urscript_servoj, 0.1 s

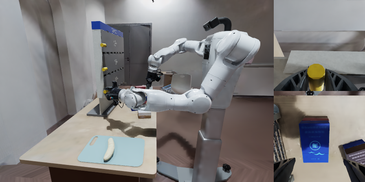R joints 15 -30 -34 -107 -34 -35 51, 434 -244 139, 22 0 -98, -3 100 -1, 66. L joints 65 -92 -96 -69 -88 35 4, 660 92 206, 86 -50 0, 0 0 100, 20. Camera 317 903 447, 17 -95 -27, -98 -17 0
servoj([0.2665, -0.5300, -0.5996, -1.8761, -0.5882, -0.6111, 0.8889]) # right
rq_move(65) # right
servoj([1.1407, -1.5972, -1.6766, -1.2121, -1.5371, 0.6155, 0.0651]) # left
rq_move(197) # left

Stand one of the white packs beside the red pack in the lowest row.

servoj([0.2604, -0.5365, -0.6023, -1.8593, -0.5845, -0.6182, 0.8822]) # right
rq_move(209) # left
